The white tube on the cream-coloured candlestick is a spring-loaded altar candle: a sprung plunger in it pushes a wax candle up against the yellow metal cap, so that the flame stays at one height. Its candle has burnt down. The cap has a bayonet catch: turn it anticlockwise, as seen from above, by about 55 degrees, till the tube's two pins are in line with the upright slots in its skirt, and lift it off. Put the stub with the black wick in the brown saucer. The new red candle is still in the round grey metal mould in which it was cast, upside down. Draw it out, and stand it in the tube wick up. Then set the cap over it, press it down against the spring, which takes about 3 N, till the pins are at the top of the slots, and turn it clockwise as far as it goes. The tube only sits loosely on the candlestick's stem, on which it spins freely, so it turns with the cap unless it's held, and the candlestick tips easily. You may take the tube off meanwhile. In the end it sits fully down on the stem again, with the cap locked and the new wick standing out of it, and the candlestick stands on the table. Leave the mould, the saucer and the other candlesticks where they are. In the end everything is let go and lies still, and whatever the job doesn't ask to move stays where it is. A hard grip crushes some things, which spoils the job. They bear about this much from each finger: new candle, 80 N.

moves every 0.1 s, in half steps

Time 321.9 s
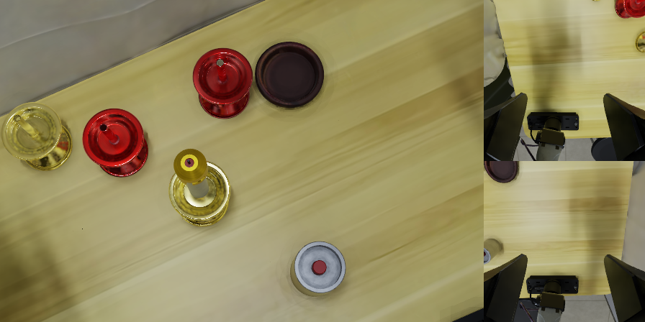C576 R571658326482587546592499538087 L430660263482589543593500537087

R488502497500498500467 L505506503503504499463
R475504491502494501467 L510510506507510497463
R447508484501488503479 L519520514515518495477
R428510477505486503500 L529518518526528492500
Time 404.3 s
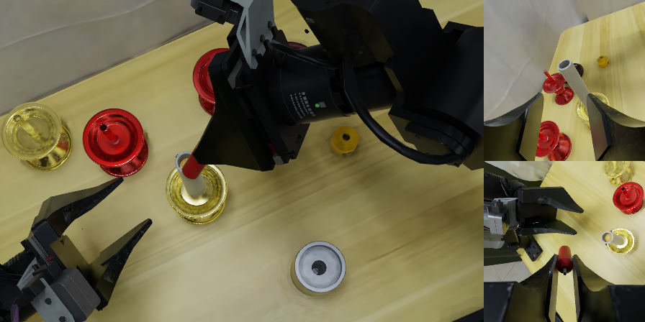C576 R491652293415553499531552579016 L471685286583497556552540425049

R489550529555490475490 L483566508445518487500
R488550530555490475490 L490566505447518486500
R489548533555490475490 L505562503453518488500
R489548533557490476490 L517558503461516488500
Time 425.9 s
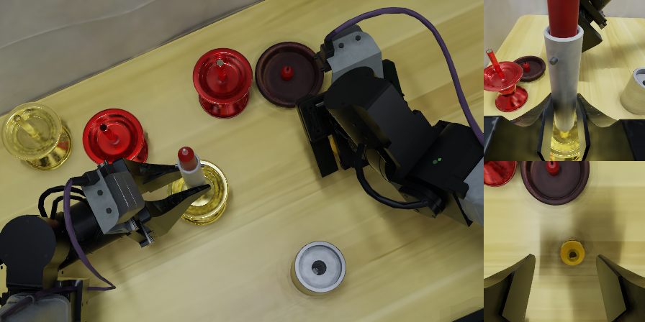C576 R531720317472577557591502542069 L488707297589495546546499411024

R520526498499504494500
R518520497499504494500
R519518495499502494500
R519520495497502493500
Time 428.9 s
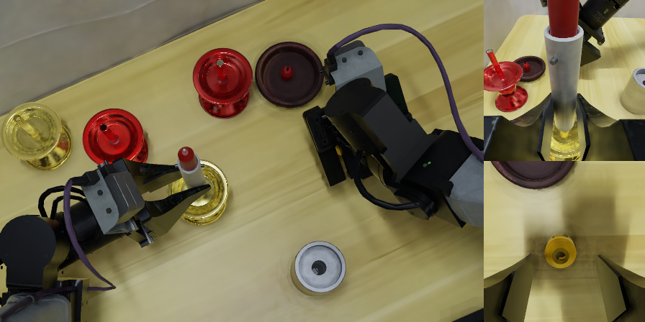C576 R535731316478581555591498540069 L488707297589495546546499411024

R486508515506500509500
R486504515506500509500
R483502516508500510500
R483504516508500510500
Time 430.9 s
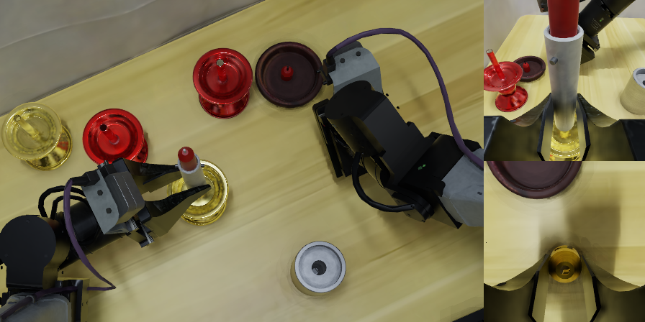C576 R534734318475578557592500540035 L488707297589495546546499411024

R497496498500500500490
R498490499500500500490
R497468498500498500490
R495444497500494500490
R487412494500484500490
R475382494502472501490
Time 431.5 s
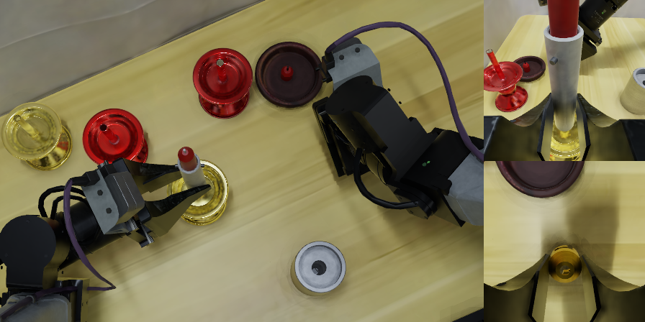C576 R533728318473578556590500543035 L488707297589495546546499411024

R470370488502460501490
R471374478499450497490
R477382469496446495490
R480386464495442492490
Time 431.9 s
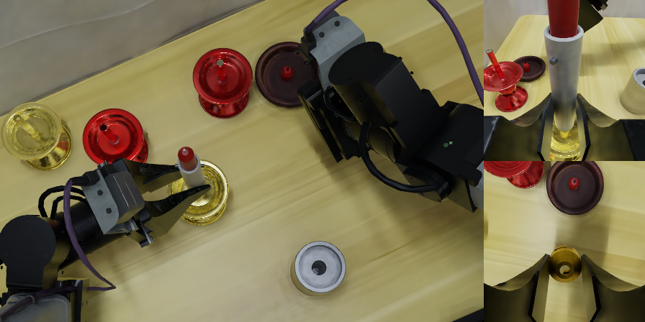C576 R526709318460577550579501562035 L488707297589495546546499411024

R482384465497442493490
R483382463496442495490
R484380462498440496490
R482382461496440495490
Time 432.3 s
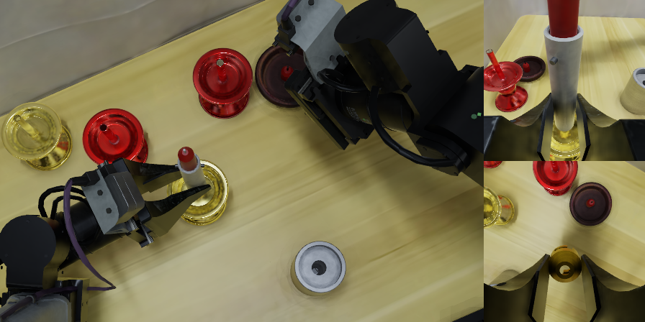C576 R520690316447576539559500581035 L488707297589495546546499411024

R477394458494440494490
R473408453492442490490
R467422447490444489490
R460426440492446490490
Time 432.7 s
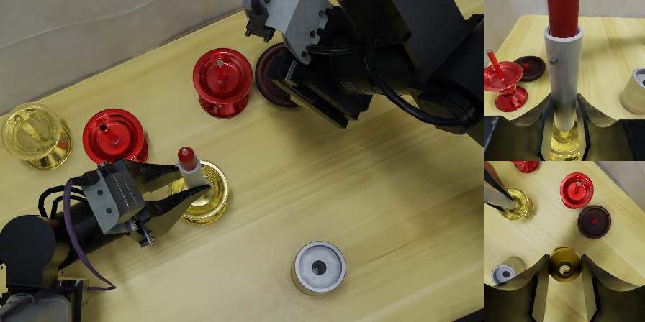C576 R513674315440576525537498593035 L488707297589495546546499411024

R453430436491448492490
R449432431491450492490
R451448435491458492490
R454462437491466492490
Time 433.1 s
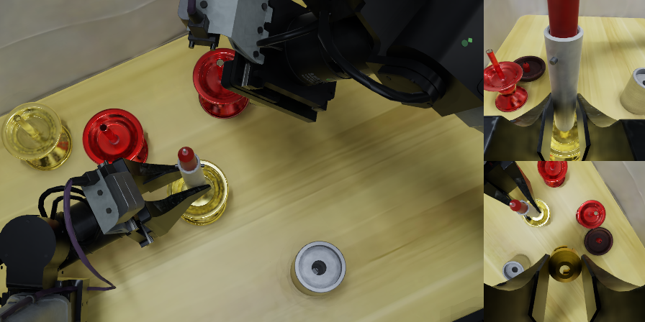C576 R502663310436576512516498599035 L488707297589495546546499411024

R459484437491476492490
R458494442491484492490
R456498445493490493490
R454496453494494494490
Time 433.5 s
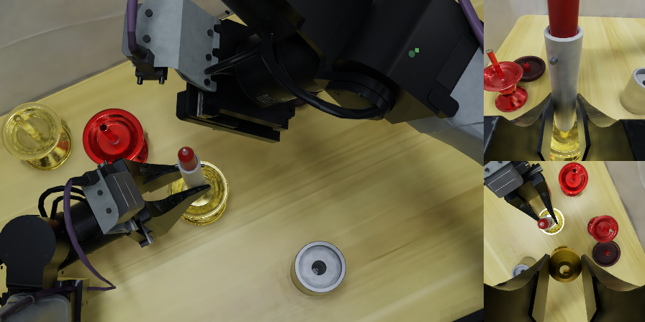C576 R492662303437577504506500600035 L488707297589495546546499411024

R473496467496500495490
R479496473496502495490
R481496477498504496490
R475492475
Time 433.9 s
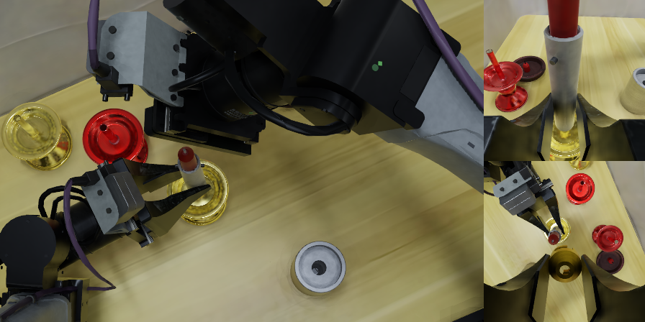C576 R486662300437577503504500600035 L488707297589495546546499411024

R478500475
R485504479498504496490
R492506486498504496490
R495508490
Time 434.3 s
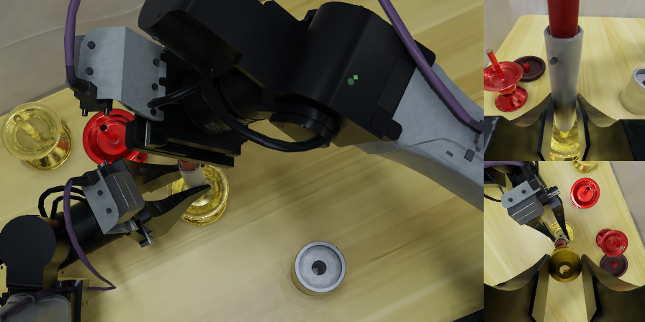C576 R484663297438578502504501600035 L488707297589495546546499411024

R496512491
R498516492
R498512492
R497496493
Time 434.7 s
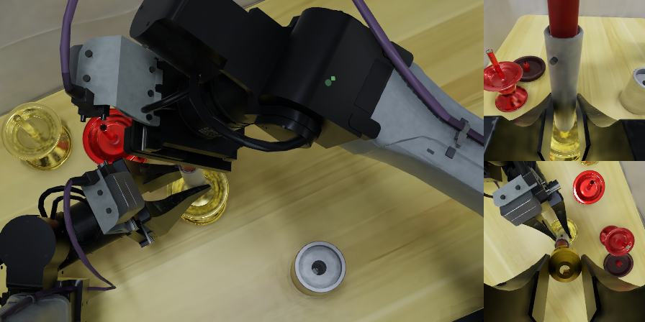C576 R483669297441581501504502600035 L488707297589495546546499411024

R497482493503502507490
R500474493505502508490
R501474491503502507490
R504474490503502507490
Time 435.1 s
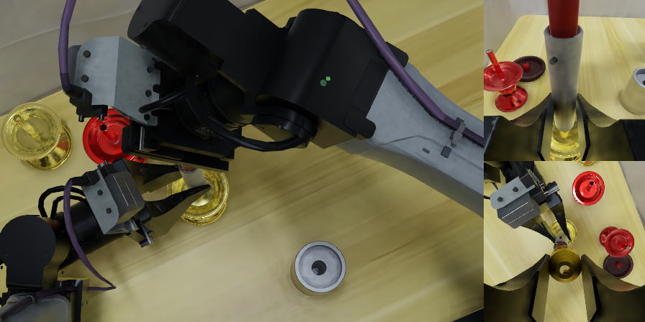C576 R483669298441581501505502600035 L488707297589495546546499411024

R504474490503502507490
R504474490503502507490
R504476493503502507490
R505482496
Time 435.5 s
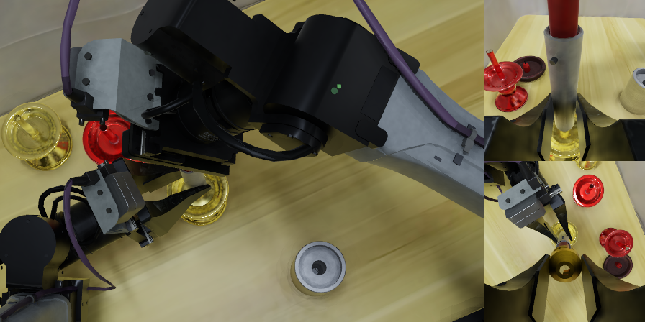C576 R483666296439579502505501600035 L488707297589495546546499411024

R503492499
hold
R499510502
R497508501
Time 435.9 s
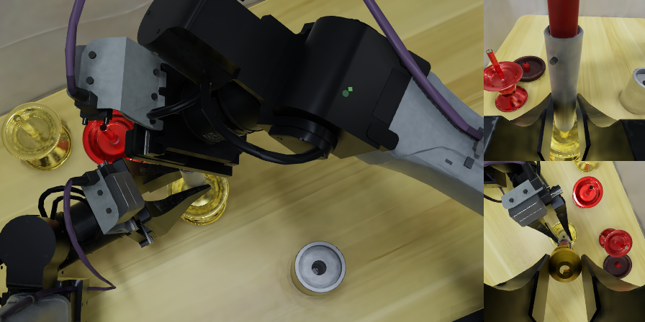C576 R483665296438578503505501600035 L488707297589495546546499411024

R497506501
R497504501
R497504501
R497504501
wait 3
R497506501
R496510500
R496518500
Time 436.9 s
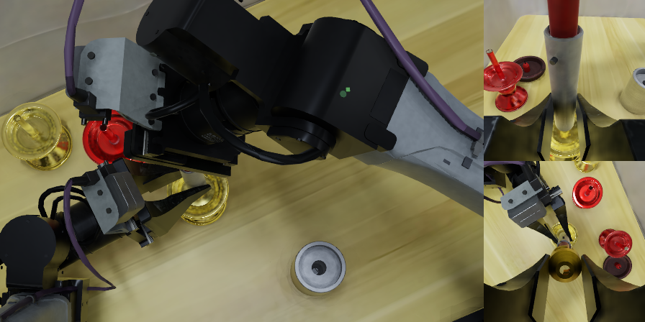C576 R483666296438578503505501600035 L488707297589495546546499411024

R496524500
R498522499
R500512500
R500504500
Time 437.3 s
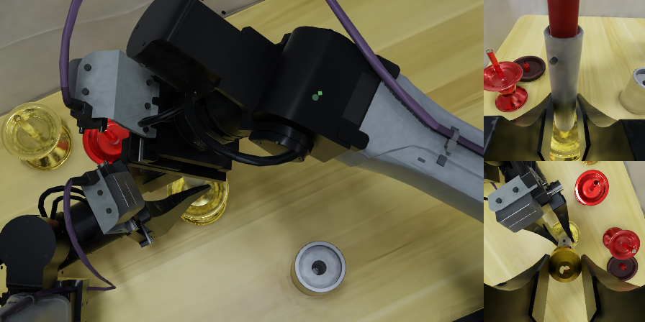C576 R482674296441581501505502600035 L488707297589495546546499411024

R503496499503500507490
R503492499504500509490
R503492499502500508490
R503494499503498507490
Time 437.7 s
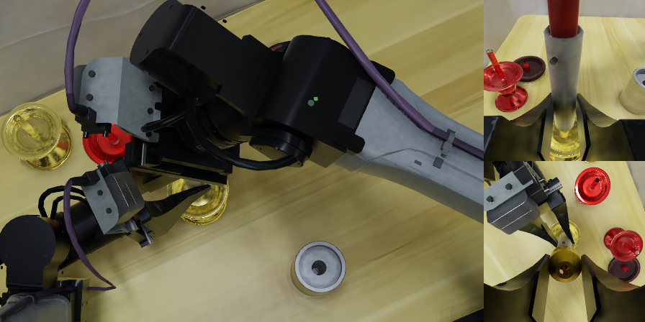C576 R482677296441581502505502600035 L488707297589495546546499411024

R501494498503496507490
R504494498503488507490
R505490496503480507490
R505484496502472508490
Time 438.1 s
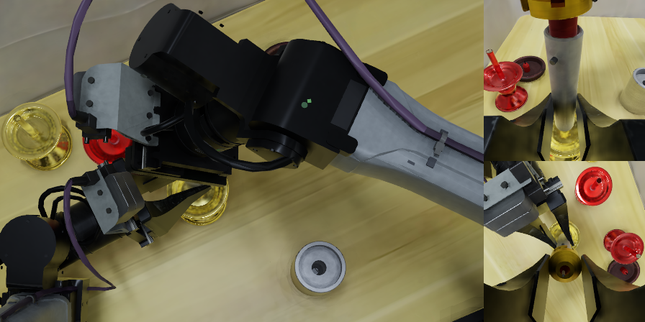C576 R482679296441581500502501600035 L488707297589495546546499411024

R504484493500466507490
R504488493499464506490
R508490495498464503490
R508496495496464502490
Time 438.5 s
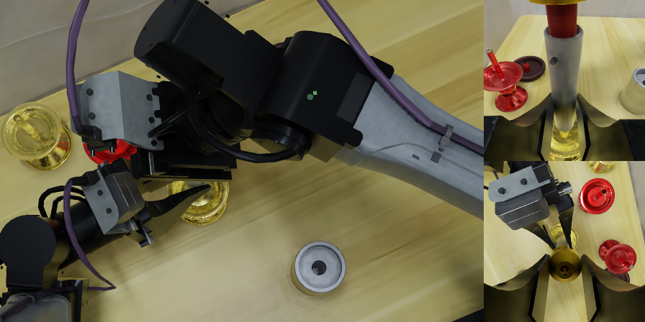C576 R481677296438578493487499599035 L488707297589495546546499411024

R509506494496462500490
R510516492493462496490
R511516490493462493490
R510514492493466496490
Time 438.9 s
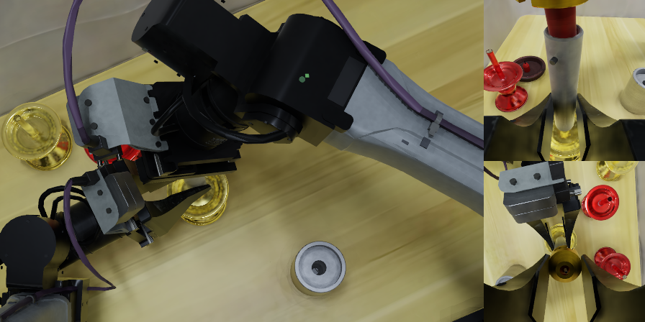C576 R481678295440579484472499596035 L488707297589495546546499411024

R510514492493472496490
R509516494492480498490
R509514494492486498490
R509510496492490498490
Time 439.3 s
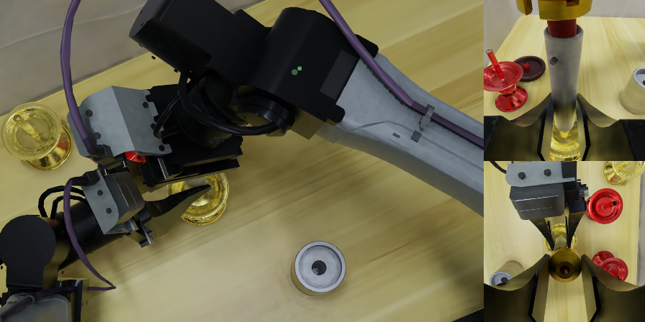C576 R481679295442579480465498594035 L488707297589495546546499411024

R509510496492492498490
R509510496492494498490
R509510496490494496490
R509510496490494496490
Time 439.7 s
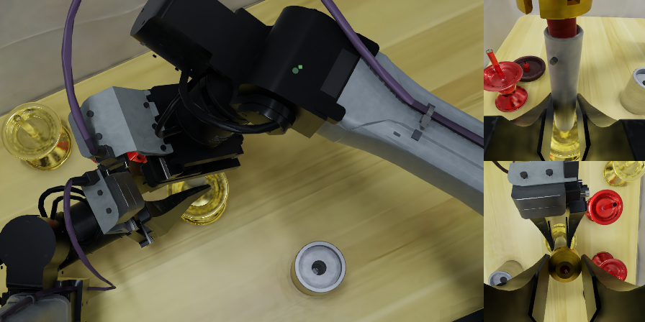C576 R482679295442578478463498593035 L488707297589495546546499411024

R508510498493496496490
R508510495493498496490
R504504493
R503500495
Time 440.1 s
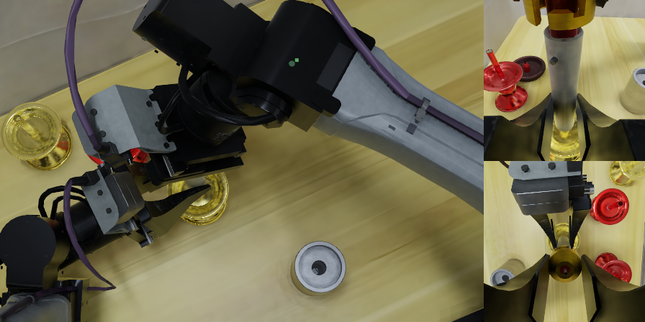C576 R482680294443578475462502592035 L488707297589495546546499411024

hold
hold
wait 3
R500502504
R503504507
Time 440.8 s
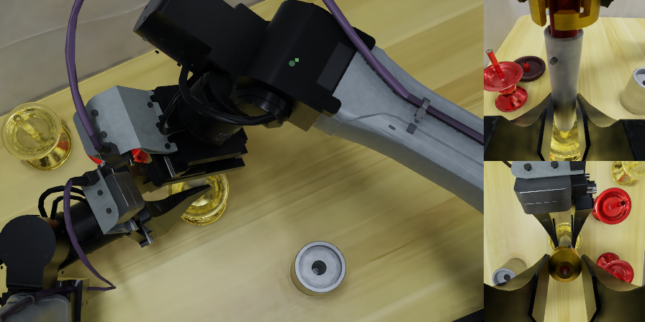C576 R483680294443578475462503592035 L488707297589495546546499411024

R503514507
R502524504
R500534500
R497532501
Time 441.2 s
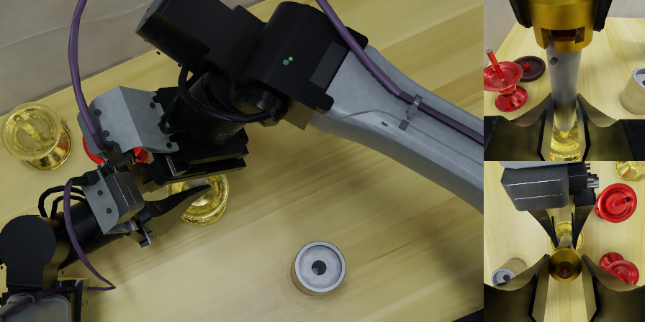C576 R483685295445579473462505593035 L488707297589495546546499411024

R499526502505500503490
R498518503506500506490
R498512503507500507490
R499512502507500507490
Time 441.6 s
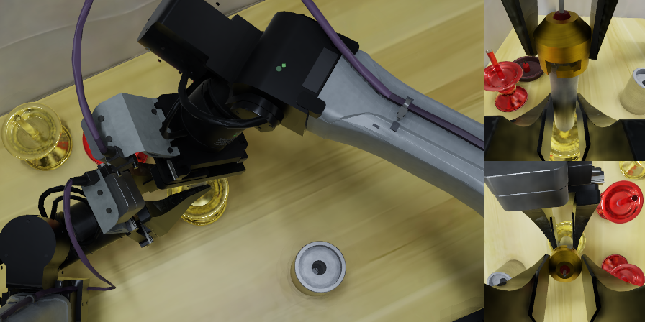C576 R483688295445579473462505592035 L488707297589495546546499411024

R499512502507500504490
R501512503505500503490
R501512503504510500490
R500512504504520500490
